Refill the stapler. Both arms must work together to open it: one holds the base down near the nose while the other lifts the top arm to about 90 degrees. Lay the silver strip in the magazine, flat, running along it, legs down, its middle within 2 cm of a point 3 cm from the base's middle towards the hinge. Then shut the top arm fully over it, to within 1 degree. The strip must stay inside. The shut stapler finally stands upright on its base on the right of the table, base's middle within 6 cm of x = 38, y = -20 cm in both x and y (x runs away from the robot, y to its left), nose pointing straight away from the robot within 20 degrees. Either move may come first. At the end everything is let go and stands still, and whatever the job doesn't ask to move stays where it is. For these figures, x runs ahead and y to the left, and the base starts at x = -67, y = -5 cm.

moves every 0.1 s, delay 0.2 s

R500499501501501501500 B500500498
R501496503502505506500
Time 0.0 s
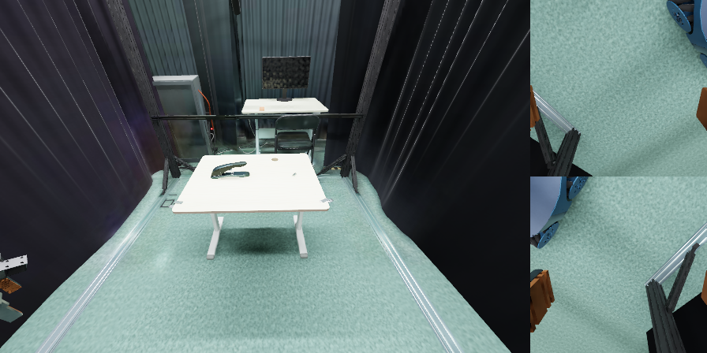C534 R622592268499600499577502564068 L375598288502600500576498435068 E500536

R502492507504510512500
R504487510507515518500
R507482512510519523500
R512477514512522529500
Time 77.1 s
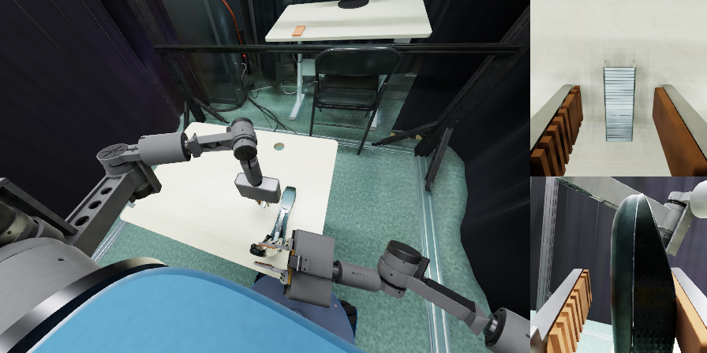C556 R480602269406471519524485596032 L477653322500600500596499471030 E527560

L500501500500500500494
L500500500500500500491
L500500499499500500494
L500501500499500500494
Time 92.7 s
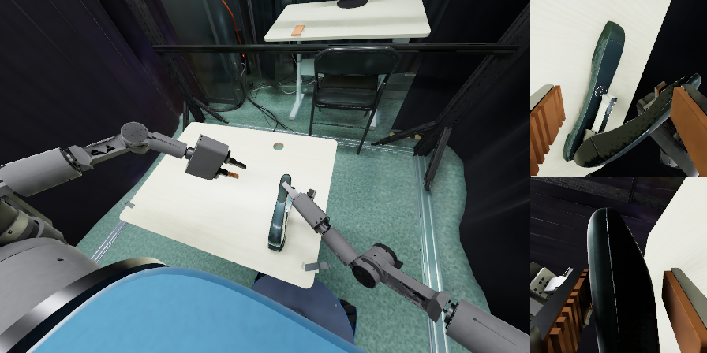C556 R498623323445499583519597514032 L464617335575566499566426514046 E527560

R501507503495501502500
R500506502496501501500
R501509502495502501500
R501509502494502502500
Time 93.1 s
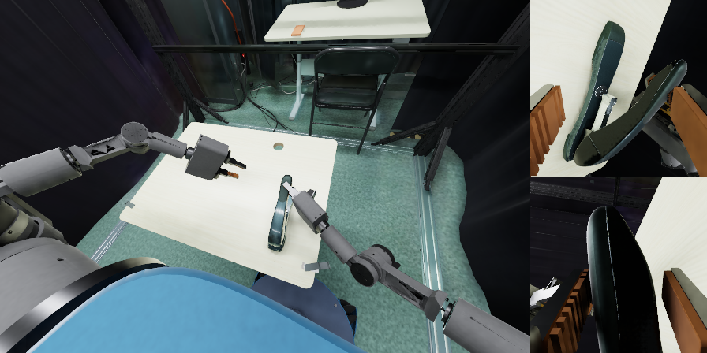C556 R499627324447506585517599504032 L464617335575566499566426514046 E527560

R500508502494501502500
R500507502495501501500
R501506502496501501500
R501506502496501501500
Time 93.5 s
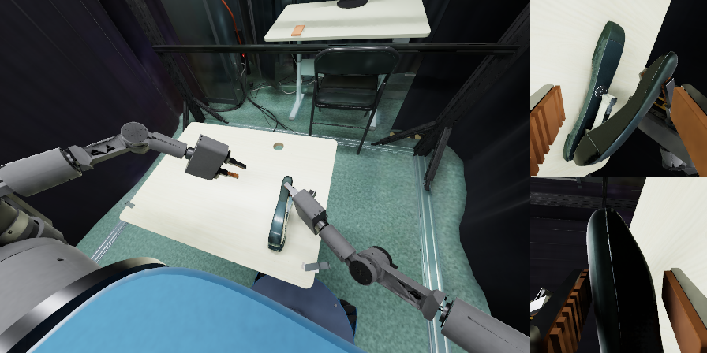C556 R499631325449511585515599495032 L464617335575566499566426514046 E527560

R500504501
R499504501497500501500
R500505501497500501500
R500504501498500501500
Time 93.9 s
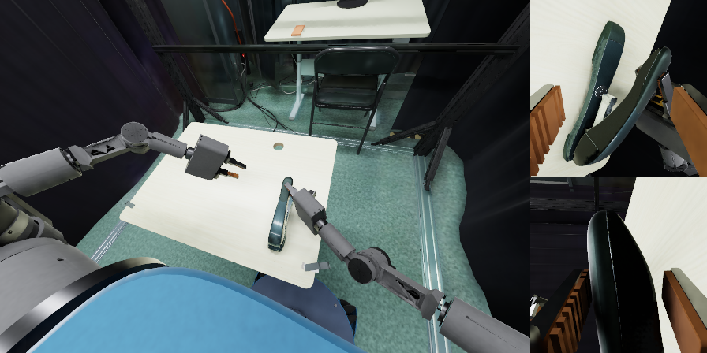C556 R500633326450515585514599490032 L464617335575566499566426514046 E527560

R500504500498500501500
R500504500
R500503501498500500500
R500503501498500500500
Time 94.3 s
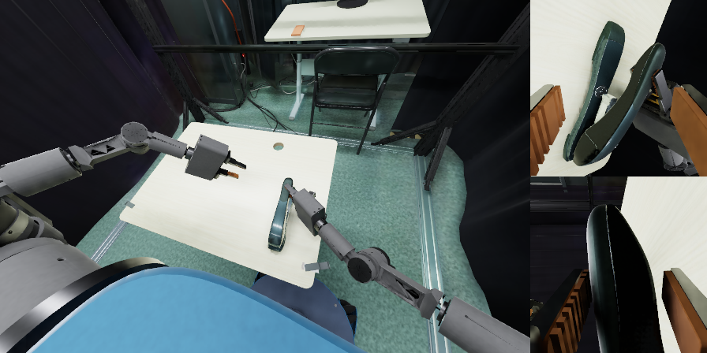C556 R499635326449517584512598487032 L464617335575566499566426514046 E527560

R500503500498500501500
R500503500
R500503500498501501500
R500502500
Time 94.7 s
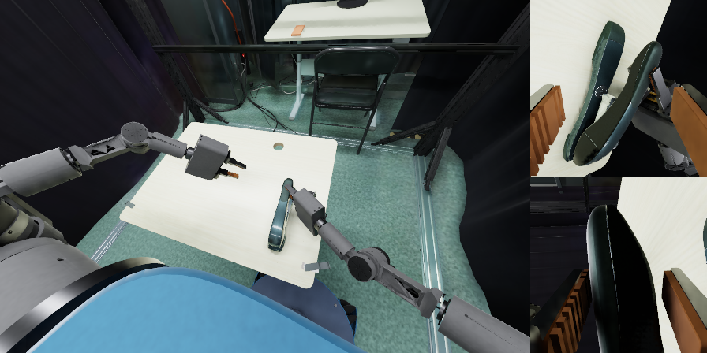C556 R500636326449519584512598484032 L464617335575566499566426514046 E527560

R500503500498500501500
R500503501
R500503501498500500500
R500503500
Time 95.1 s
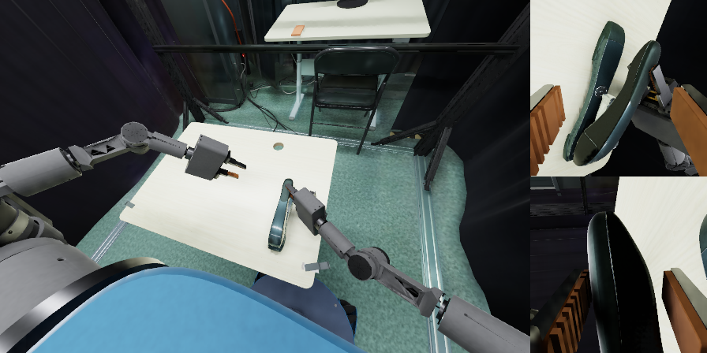C556 R500636327450520584511598483032 L464617335575566499566426514046 E527560

R500503500
R500502500
hold
hold
